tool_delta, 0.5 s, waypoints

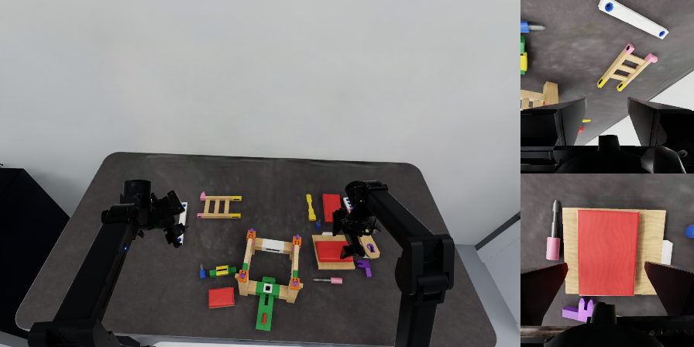R 267 819 410, -25 95 -17, -3 17 98, 86. L -223 705 427, 36 81 47, -53 -24 81, 46. Camera 886, 1 75 66, 100 -2 0

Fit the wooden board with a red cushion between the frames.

R502501533501502502501 L501501501500501500501
